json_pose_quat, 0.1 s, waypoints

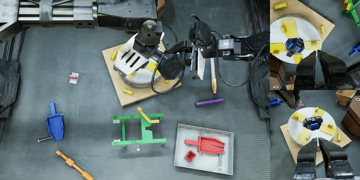R 73 -98 106, 14 88 -44, 99 -16 0, 1. L 30 5 131, -6 14 -99, -80 59 13, 1. Camera -247 -8 722, 33 1 -94, 0 -100 0
{"right": {"position": [0.073, -0.098, 0.106], "rotation": [0.341, -0.645, -0.553, -0.402], "gripper": 0.001}, "left": {"position": [0.030, 0.005, 0.131], "rotation": [0.007, -0.448, 0.891, 0.076], "gripper": 0.001}}

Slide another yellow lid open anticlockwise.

{"right": {"position": [0.092, -0.083, 0.088], "rotation": [0.333, -0.651, -0.545, -0.409], "gripper": 0.002}, "left": {"position": [0.036, 0.005, 0.125], "rotation": [-0.010, -0.452, 0.888, 0.089], "gripper": 0.000}}
